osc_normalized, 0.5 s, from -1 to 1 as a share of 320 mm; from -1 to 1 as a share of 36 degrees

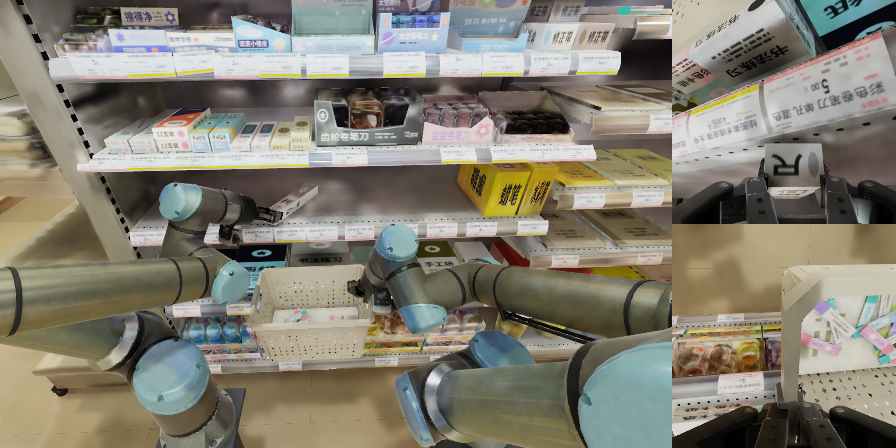R 252 -85 678, 40 11 -91, 0 99 12, 4. L 422 165 846, 71 -44 -55, 53 85 0, 37. Camera -329 15 1316, 83 -3 -56, -4 -100 -1

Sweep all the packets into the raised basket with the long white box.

[-0.025, 0.078, -0.045, 0.000, 0.000, 0.000, 0.99, 0.014, 0.086, 0.000, -0.004, 0.005, 0.070, 1.00]
